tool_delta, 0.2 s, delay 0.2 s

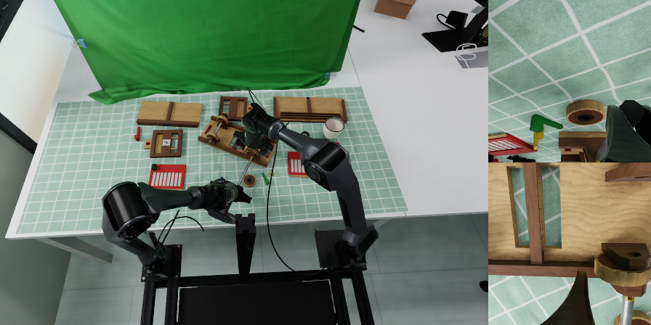R 36 882 535, -1 99 11, 92 5 -39, 62. L -26 899 381, 20 86 46, -91 0 41, 16. Camera 951, 1 88 48, 100 -1 0

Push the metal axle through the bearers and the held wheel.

R501500518500500501501 L500500500500500500484
